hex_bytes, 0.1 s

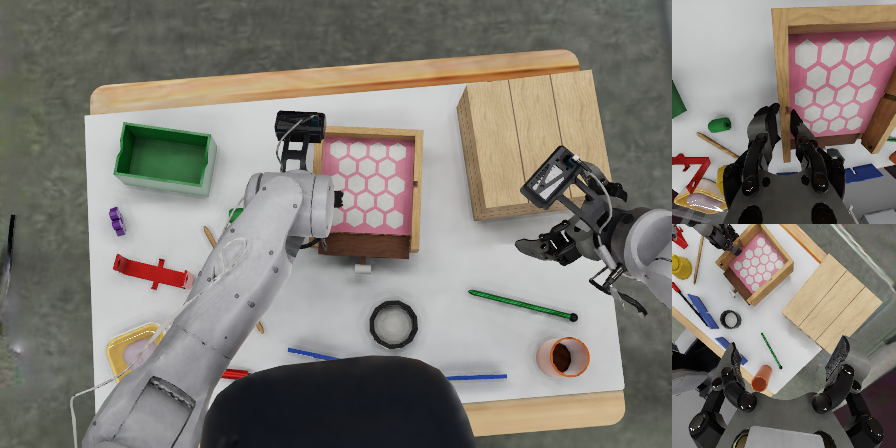R 269 1092 206, -45 80 39, 67 2 74, 120. L -30 1283 264, 10 96 25, 99 -9 -7, 13. Camera 1345, 0 99 17, 100 0 0

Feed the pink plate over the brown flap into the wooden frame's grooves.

7E78187F07F37EA7DA0228068068068127FB814FFF
